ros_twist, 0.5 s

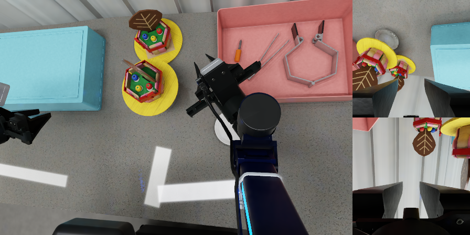R 507 -154 209, 82 55 -17, -57 82 -3, 27. L 389 196 253, 45 -32 -83, 23 94 -24, 39. Camera 322 -210 726, 13 21 -97, 3 -98 -21

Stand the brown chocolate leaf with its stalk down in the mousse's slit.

right_twist: {linear: {x: 0.019, y: -0.044, z: -0.034}, angular: {x: -0.05, y: 0.01, z: -0.20}}
right_gripper: {position: 0.028}
left_twist: {linear: {x: 0.000, y: 0.000, z: 0.000}, angular: {x: 0.00, y: 0.00, z: 0.00}}
left_gripper: {position: 0.040}
